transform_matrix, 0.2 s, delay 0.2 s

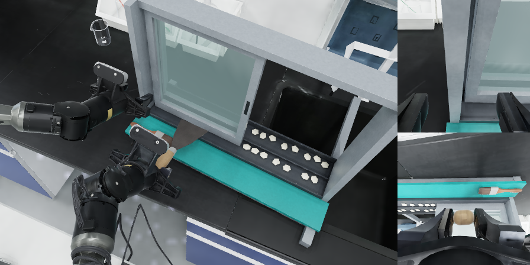R 234 -258 172, 64 -9 -76, 13 99 -1, 26. L 402 -109 164, 87 -11 -48, -10 -99 4, 55. Camera -34 -440 817, 51 18 -84, 39 -92 4
right matrix: -0.755 0.129 0.643 0.234 0.094 0.992 -0.088 -0.258 -0.649 -0.006 -0.760 0.172; gripper: 0.026
left matrix: 0.478 -0.105 0.872 0.402 -0.012 -0.994 -0.113 -0.109 0.878 0.043 -0.476 0.164; gripper: 0.055

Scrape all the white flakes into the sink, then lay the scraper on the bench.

right matrix: -0.740 0.104 0.664 0.243 0.082 0.995 -0.064 -0.253 -0.667 0.007 -0.745 0.179; gripper: 0.000
left matrix: 0.404 -0.092 0.910 0.440 -0.034 -0.996 -0.085 -0.105 0.914 0.003 -0.405 0.170; gripper: 0.056
